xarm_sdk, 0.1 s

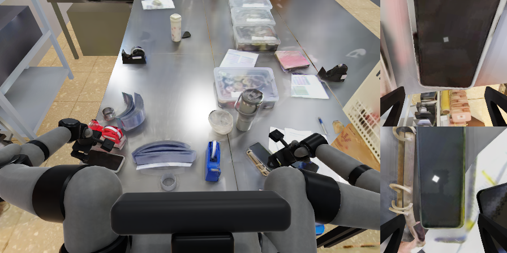R 415 -366 53, 31 17 -94, 52 -85 2, 82. L 459 426 50, 3 17 -98, -98 18 0, 89. Camera -82 19 851, 65 -2 -76, -1 -100 2
right.set_servo_cartesian([414.9, -366.3, 52.7, 178.9, -20.5, 31.6])
right.set_gripper_position(775)
left.set_servo_cartesian([458.7, 426.2, 50.1, 179.8, 10.1, -100.2])
left.set_gripper_position(836)

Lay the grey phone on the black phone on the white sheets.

right.set_servo_cartesian([415.1, -365.6, 38.5, 179.7, -19.8, 31.9])
right.set_gripper_position(767)
left.set_servo_cartesian([455.2, 421.2, 37.6, 179.3, 9.5, -102.5])
left.set_gripper_position(847)
